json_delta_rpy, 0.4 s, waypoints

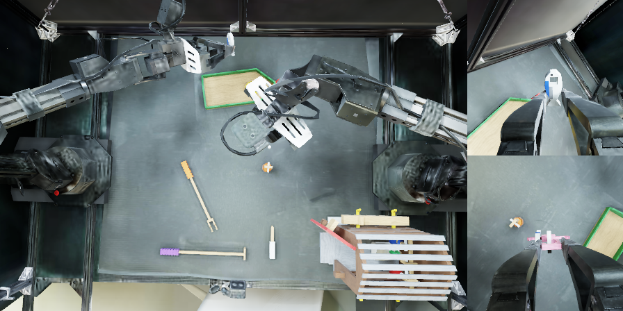R 91 -42 234, -28 32 -90, 76 65 -1, 20. L 284 33 220, 41 -84 -35, -52 -53 67, 17. Camera -6 -1 870, 7 2 -100, 2 -100 -2

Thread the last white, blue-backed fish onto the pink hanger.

{"right": {"position": {"x": 0.2, "y": -0.1, "z": -0.2}, "grip": 0.01}, "left": {"position": {"x": -0.1, "y": -12.2, "z": 13.4}, "rotation": {"roll": -1.1, "pitch": -14.1, "yaw": -13.3}, "grip": 0.00}}
